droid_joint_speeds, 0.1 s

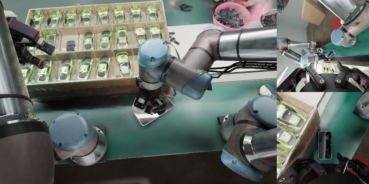R joints 141 -99 135 -125 -90 -66, 119 49 95, 0 0 -100, -89 -46 0, 87. L joints 110 -118 110 -44 -129 51, 143 320 378, -23 -75 -62, 18 59 -79, 87. Camera -196 112 788, 47 -3 -88, -9 -100 -1

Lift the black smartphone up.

[-0.02, 0.13, 0.10, -0.23, 0.00, -0.02, 0.00, 0.00, 0.00, 0.00, 0.00, 0.00, 0.00, 0.01]
